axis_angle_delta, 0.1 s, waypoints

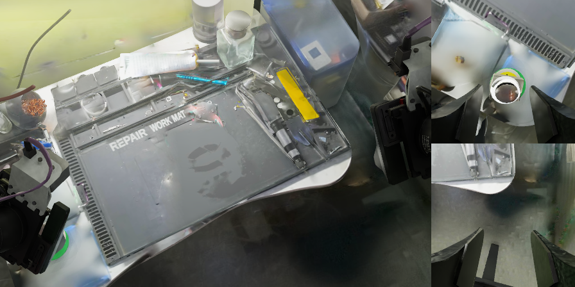R 285 -239 175, 55 15 -82, 26 -97 0, 59. L 259 268 62, 42 -37 -83, -64 -77 2, 59. Camera 53 35 806, 39 -4 -92, -11 -99 0

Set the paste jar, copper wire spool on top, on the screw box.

right position: 0.0 0.0 0.0; rotation: -0.27 0.11 -0.96 0.5; gripper: 6.0
left position: -0.2 0.0 3.1; rotation: 0.84 0.42 0.35 0.6; gripper: 6.0
